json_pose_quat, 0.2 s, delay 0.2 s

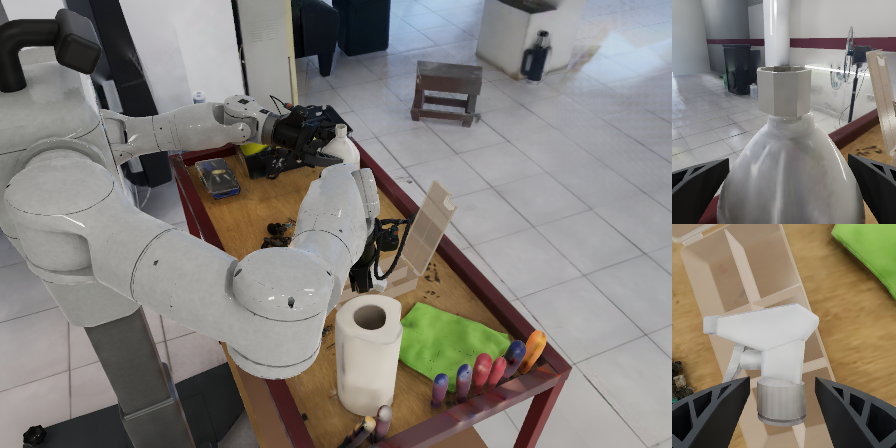R 425 -154 57, 21 14 -97, -29 -94 -20, 43. L 541 151 143, 73 -67 -14, -68 -73 1, 90. Camera 81 -784 810, 33 69 -65, 90 -43 0
{"right": {"position": [0.425, -0.154, 0.057], "rotation": [0.085, -0.980, 0.155, -0.096], "gripper": 0.043}, "left": {"position": [0.541, 0.151, 0.143], "rotation": [0.242, 0.704, -0.274, 0.609], "gripper": 0.090}}

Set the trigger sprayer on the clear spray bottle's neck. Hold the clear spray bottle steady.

{"right": {"position": [0.425, -0.152, 0.052], "rotation": [0.085, -0.980, 0.154, -0.094]}, "left": {"rotation": [0.241, 0.704, -0.274, 0.610]}}
